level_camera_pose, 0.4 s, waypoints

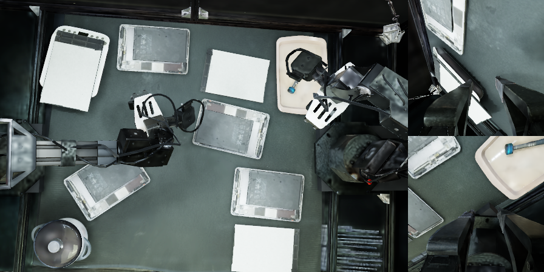R 307 676 119, 1 100 0, 65 0 76, 26. L -136 771 142, -34 72 61, 13 68 -72, 27. Camera 840, 6 100 7, 100 -6 0
R577669280501600500565500576026 L466693285466572561513568428027

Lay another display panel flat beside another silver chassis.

R577669280501600500565500576027 L452690282439561551539579452027
